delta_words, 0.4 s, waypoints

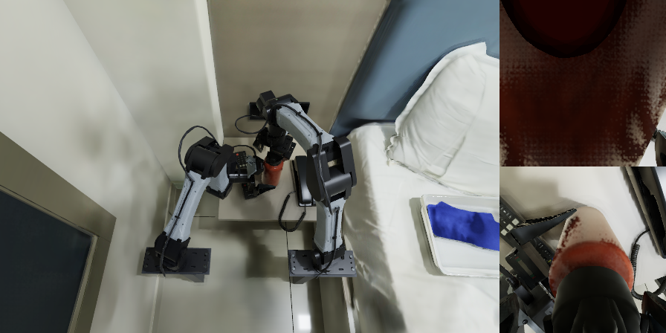R 91 817 491, 0 100 0, 91 0 -42, 83. L 92 953 473, 98 15 9, 10 -3 -99, 98. Camera 1012, 1 88 47, 100 -1 0

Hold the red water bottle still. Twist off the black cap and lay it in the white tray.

R right 4 down 6 near 10 tipnear 1 ccw 1 tipright 1 close 40 L left 2 up 1 away 6 ccw 2 close 40
